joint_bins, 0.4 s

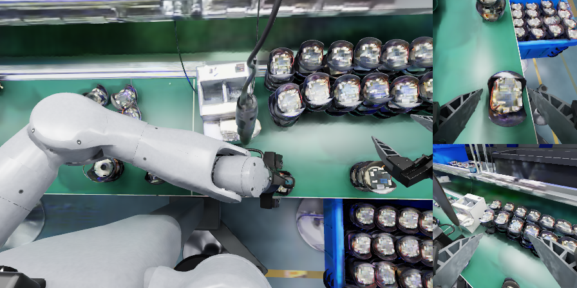R joints -5 42 -4 -99 60 10 63, 243 -505 271, 70 38 -61, 48 -88 -1, 82. L joints 25 -111 22 -79 -83 43 16, 142 -332 21, -5 -50 -87, -100 9 0, 82. Camera 155 -203 749, 13 6 -99, 1 -100 -6

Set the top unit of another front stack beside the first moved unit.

128 128 128 128 128 128 128 253 124 130 121 121 123 135 132 255
